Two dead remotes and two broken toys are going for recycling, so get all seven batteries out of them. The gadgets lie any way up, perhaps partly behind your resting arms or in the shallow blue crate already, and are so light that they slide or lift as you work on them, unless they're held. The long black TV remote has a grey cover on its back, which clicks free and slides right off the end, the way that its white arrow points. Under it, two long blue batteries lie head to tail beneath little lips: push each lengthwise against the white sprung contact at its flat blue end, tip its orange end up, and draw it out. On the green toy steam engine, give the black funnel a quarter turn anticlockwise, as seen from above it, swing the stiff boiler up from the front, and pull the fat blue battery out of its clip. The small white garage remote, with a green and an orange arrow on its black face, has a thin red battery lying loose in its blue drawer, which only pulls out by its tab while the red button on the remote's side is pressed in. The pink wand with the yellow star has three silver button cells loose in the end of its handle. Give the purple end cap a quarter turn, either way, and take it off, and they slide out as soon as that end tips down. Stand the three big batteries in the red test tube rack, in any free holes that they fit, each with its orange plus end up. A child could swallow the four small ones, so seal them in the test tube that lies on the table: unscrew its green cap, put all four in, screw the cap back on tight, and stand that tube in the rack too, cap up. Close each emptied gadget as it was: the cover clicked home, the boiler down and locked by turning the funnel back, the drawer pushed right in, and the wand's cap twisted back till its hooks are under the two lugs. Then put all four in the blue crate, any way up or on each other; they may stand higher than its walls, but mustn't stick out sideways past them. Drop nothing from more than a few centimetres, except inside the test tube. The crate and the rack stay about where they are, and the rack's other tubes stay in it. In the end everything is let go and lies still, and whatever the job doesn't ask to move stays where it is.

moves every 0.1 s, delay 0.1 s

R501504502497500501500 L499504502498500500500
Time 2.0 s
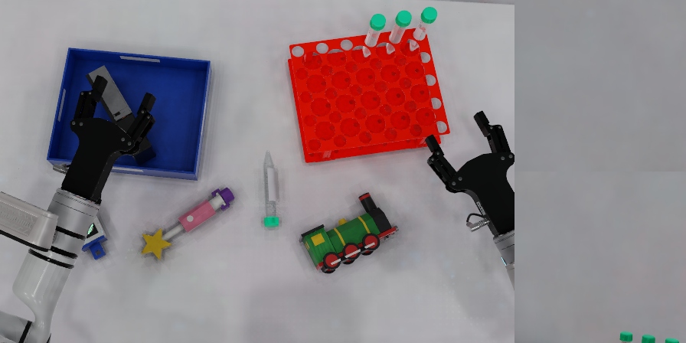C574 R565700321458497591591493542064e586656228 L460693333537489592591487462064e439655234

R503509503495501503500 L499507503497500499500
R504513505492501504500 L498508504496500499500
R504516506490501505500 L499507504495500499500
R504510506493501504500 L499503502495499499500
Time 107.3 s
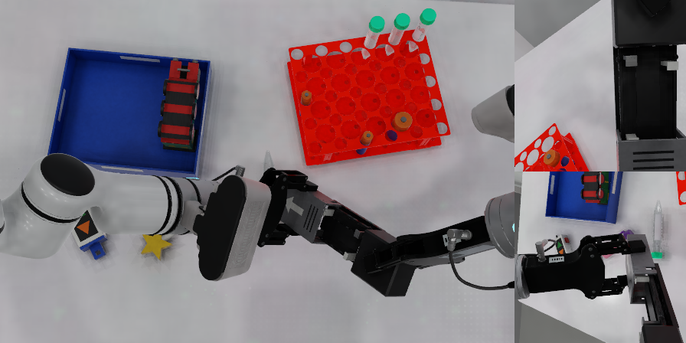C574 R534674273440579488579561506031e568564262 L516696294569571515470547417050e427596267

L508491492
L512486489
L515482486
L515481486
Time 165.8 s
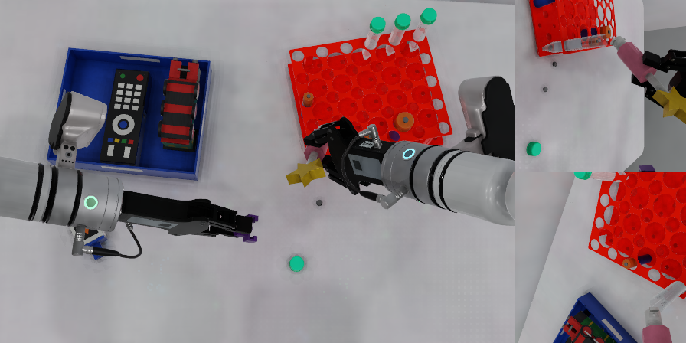C574 R518689310447576539537561430024e596587264 L498682285589545492546411500019e447602271

R510483490534472493490e539517482 L500501498504499498490
R515492483537470492490e542528478 L501501497504498497490
R513496479539470491490 L501501498505499497490
R510502473539471490490 L500502499506500498490
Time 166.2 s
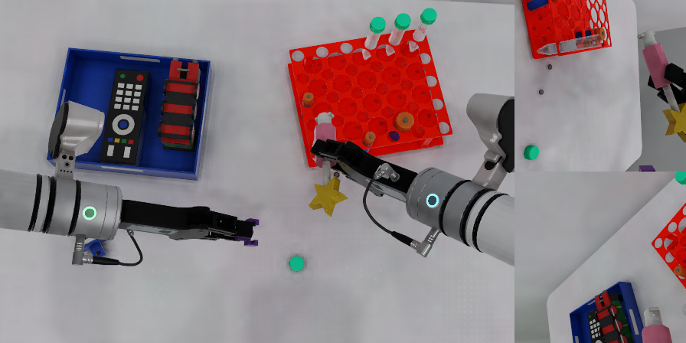C574 R522684305436559550564577492024e607594257 L499683284590543496543410495019e446602271

R509505472539472488490 L501501498506501498490
R505510469538473487490 L501501498506503498490
R501511468539474486490 L502500499507504499490
R496511467539475485490 L502500499507508501490
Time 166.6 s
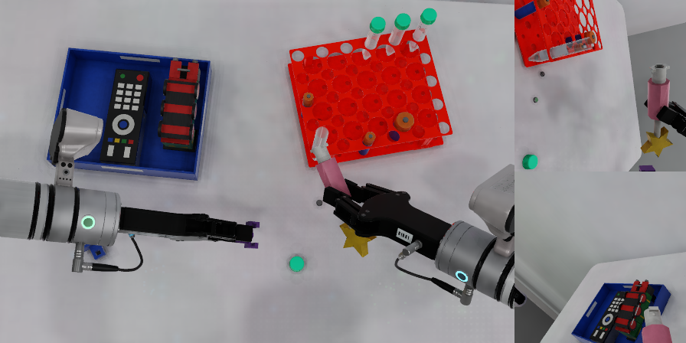C574 R524686293425543551567547558024e615606250 L499683283591541496540410486019e446604271

R492510468539476485490 L503499499507510502490
R487508471537477486490 L503498501507514503490
R483506473534479486490 L503498502507518504490
R484503481524486490490 L503497503505516504490
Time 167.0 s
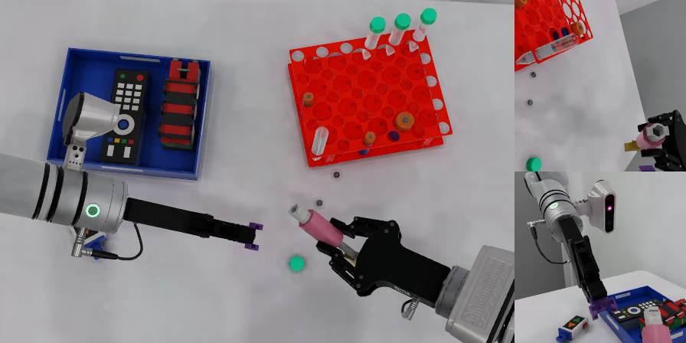C574 R520690282418534545544490589024e615614247 L500683284587546483540413471019e447604271

R488501488514492494490 L503498501503512503490
R493499495506496498490e496503504 L501499500502507501490
R497499498e496500504
hold
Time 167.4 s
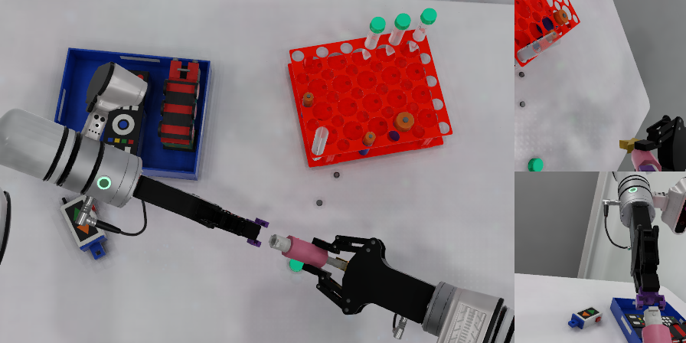C574 R517690279416534543537477590024e614617247 L500682284584549475539415464019e449606271

hold
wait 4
L502502499
L504504498
L505504499
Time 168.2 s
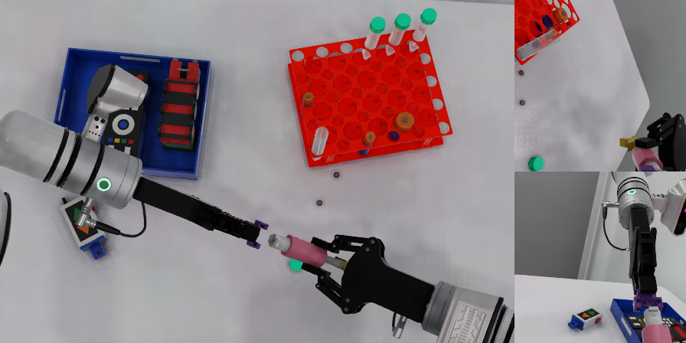C574 R517690279416533543537477590024e614617248 L501683283584549475539415464019e449606271

L507503500
L506502500
L505501500
L504498501
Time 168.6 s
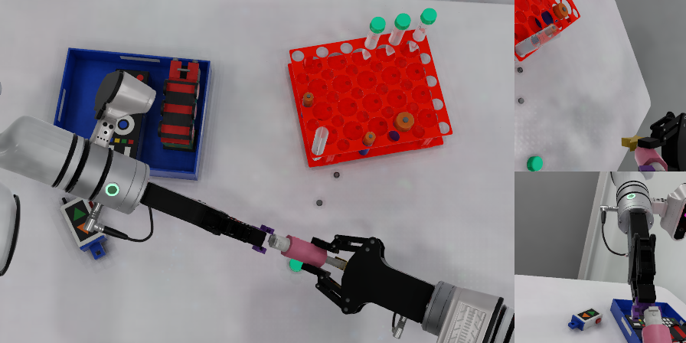C574 R517690279416533543537477590024e614617248 L502684282584549474539415464019e450606271

L504496500
L504495500
L504495500
L504495499
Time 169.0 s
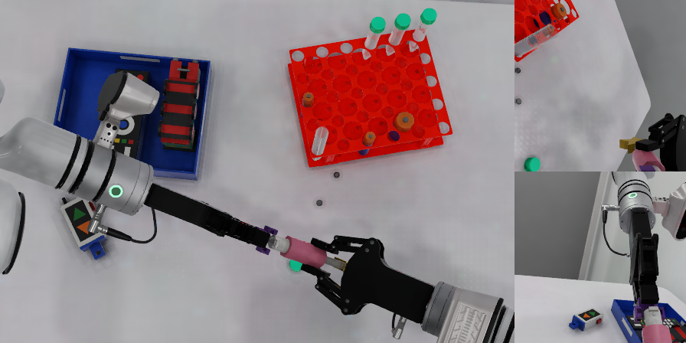C574 R516690279416533543537477590024e614617248 L503683282584549475539415464019e451605271

L504496499
L504497499
L504497499
L503497499
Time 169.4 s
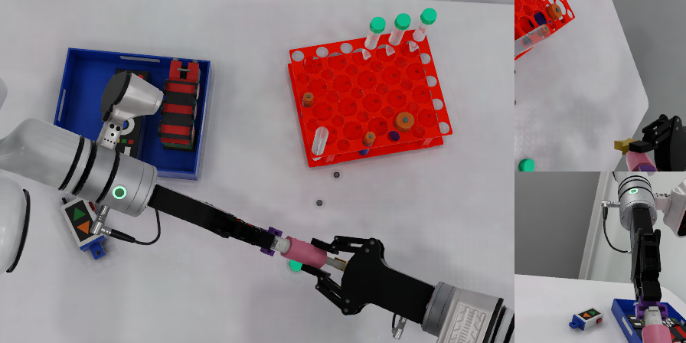C574 R516690279416533543537477590024e614617248 L505682281584549475539415464019e453603271

L503497500
L502499500501500499508
L501501501
L502502501
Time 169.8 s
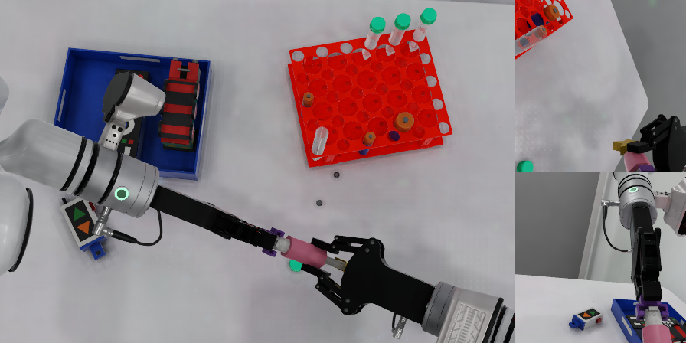C574 R517690279416533543537477590024e614617248 L505682281584549475538415463020e453603271

L504502500
L503501500
L502500500
hold
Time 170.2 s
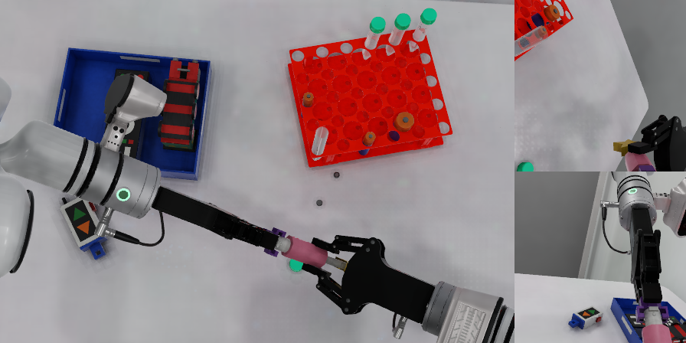C574 R517690279416534543537477590024e614617248 L505682282584549475538415463020e453603271

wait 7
L501500500504503499500
L501500500508505498500
L501500499519511495500
L501500499527516493500
L501499500531518492500
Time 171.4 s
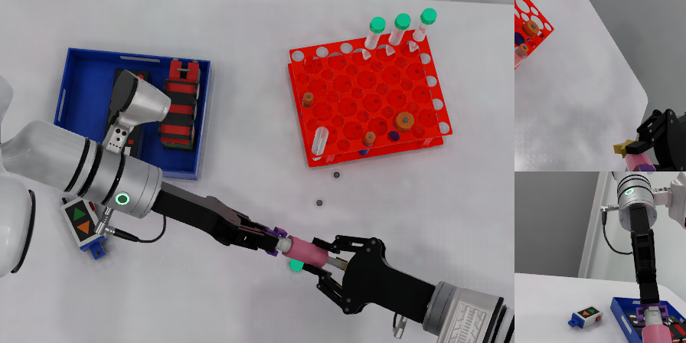C574 R517691279416534543537477590024e614617248 L506683282583549475525426437020e453603271

L500499500533519491500
R499498500 L500499500533519491500
L500500500533520492500
L500500500534520492500
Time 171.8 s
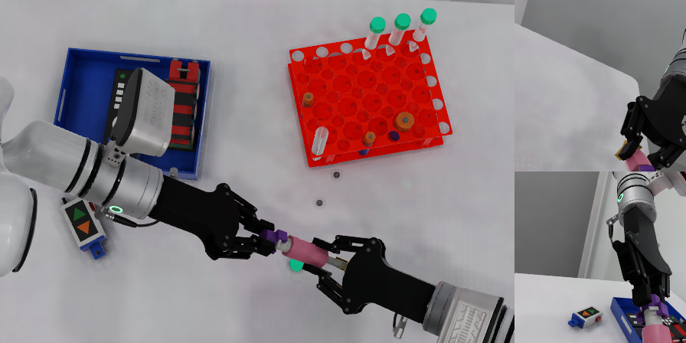C574 R517690279416534543537477590024e614617248 L506683282583551476493466406019e454602271

L500500500534519491500
L500500500531518492500
L500500501529517493500
L500499501521512495500
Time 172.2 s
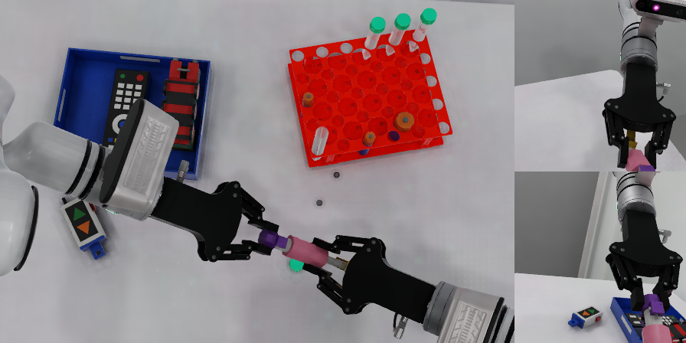C574 R517690279416534543537477590024e614617248 L506683282583551477465515407019e455601271

L500499500512507497500
L500499500506503499517
L500500500502501500517
R501503500 L499500501500500500511
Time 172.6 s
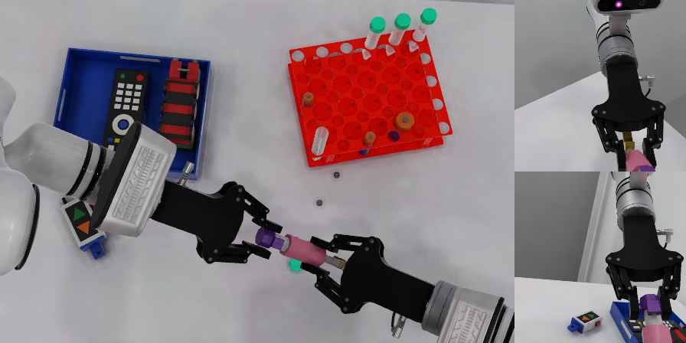C574 R516688279416532543537477590024e614617248 L506682281583551478460526412033e455600271

R503507499 L498501502
R503505499 L498501501
R502504499
R501502500
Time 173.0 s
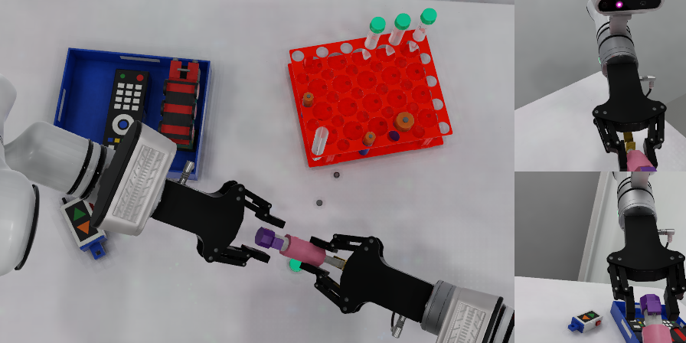C574 R516689279416533543537477590024e614617248 L506682282583551478460526412035e455600271

L495498502
L492495503
L483490505
L476485507
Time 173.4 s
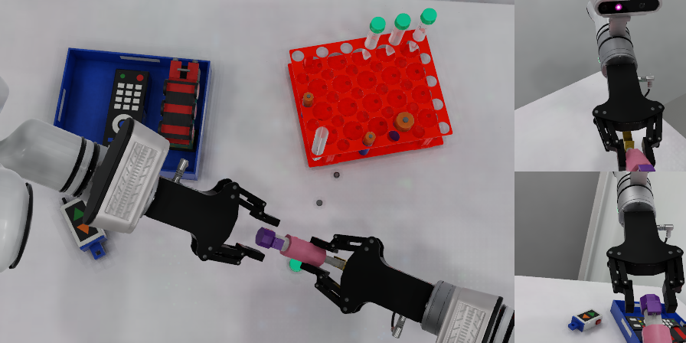C574 R516690279416533543537477590024e614617248 L503680282583551477460526412035e453600271

L483490506
L494497503
hold
hold
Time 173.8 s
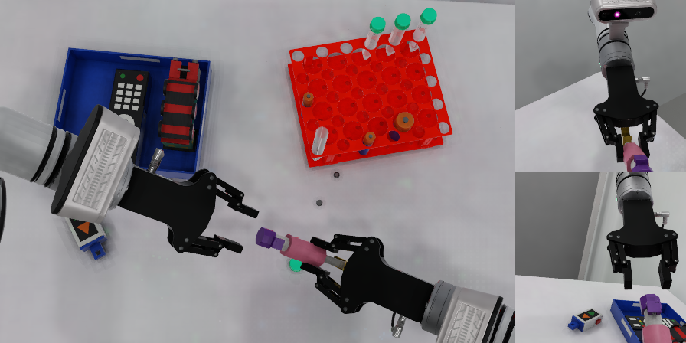C574 R516690279416533543537477590024e614615249 L499678284583551478460526412035e450599272

hold
R503498501503497497490 L501499501497498501507
R506495502506493495490 L503499501493496501507
R511488505513484488490 L507498501485490502500
R515483508519478482490 L510497501477485503500
R515479512524473478490 L512496500470482505500
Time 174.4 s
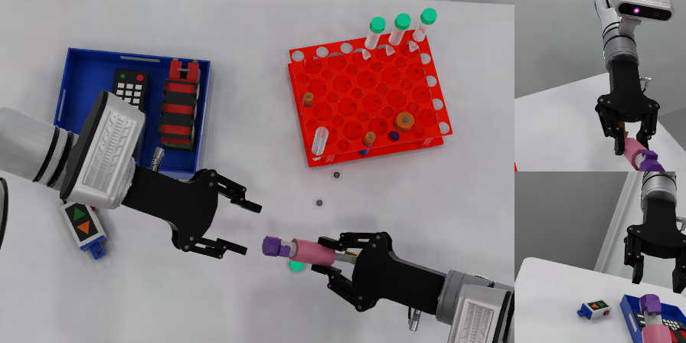C574 R521687280415541532514459590024e612604252 L501678284584550478473503404041e451599271

R512478512525471476490 L513495501465481506500
R504480512524471476490 L511493501462481508500
R497482510522472477490 L509493501462481509500
R488487507516477480490 L505494500466484509500
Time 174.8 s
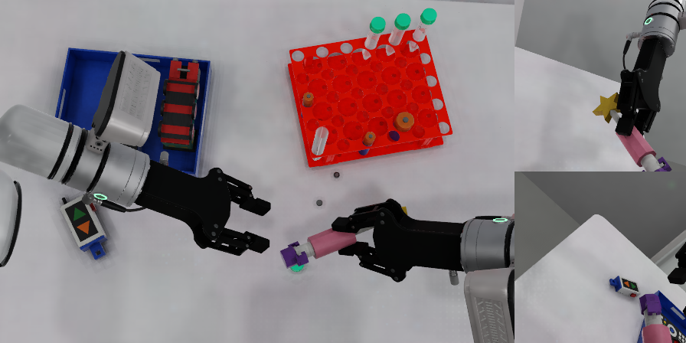C574 R524681283423562515462437568024e603581258 L505675284585547476505448414041e453600271

R482491506511481483490 L502495500469487510500
R482495502506487489490 L500497500478492508500
R486497501504491494490 L499498499487496505500
R494499499501496497490 L499500499494498502500
